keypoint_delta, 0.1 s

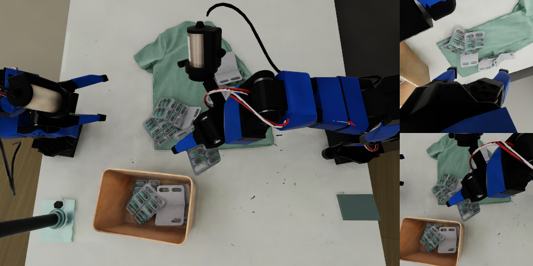R -22 353 81, -44 90 -2, 77 39 51, 56. L -203 363 140, 67 74 7, 19 -26 95, 59. Camera 498, -7 97 24, 100 7 0

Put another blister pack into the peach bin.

R505488481484475478435475506 L500500500499501496501499504
